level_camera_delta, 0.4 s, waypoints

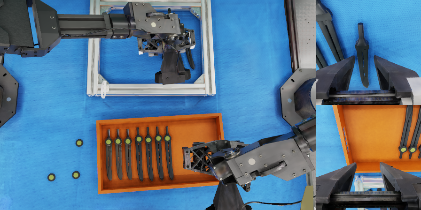R 154 664 17, 1 99 13, -100 1 -4, 38. L 52 770 321, -1 99 16, -99 1 -13, 29. Camera 787, 4 98 19, 100 -4 0

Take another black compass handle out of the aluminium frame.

R500500500499499500499 L500505498500500501471
